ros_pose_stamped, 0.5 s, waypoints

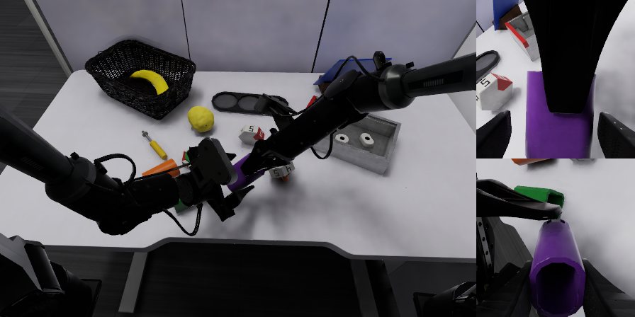R 239 7 101, -15 70 -70, 57 -51 -64, 34. L 232 35 89, 61 -67 -42, -79 -51 -33, 67. Camera -93 16 536, 63 4 -77, 5 -100 -1
right_pose: {position: {x: 0.2386, y: 0.0074, z: 0.1009}, orientation: {x: -0.868, y: -0.307, z: -0.052, w: 0.387}}
right_gripper: {position: 0.0339}
left_pose: {position: {x: 0.2320, y: 0.0354, z: 0.0893}, orientation: {x: 0.695, y: -0.478, z: 0.524, w: 0.121}}
left_gripper: {position: 0.0673}

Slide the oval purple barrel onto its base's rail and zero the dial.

right_pose: {position: {x: 0.2387, y: 0.0075, z: 0.1010}, orientation: {x: -0.868, y: -0.307, z: -0.052, w: 0.387}}
right_gripper: {position: 0.0000}
left_pose: {position: {x: 0.1505, y: 0.0688, z: 0.2674}, orientation: {x: 0.540, y: -0.408, z: 0.701, w: 0.224}}
left_gripper: {position: 0.0683}
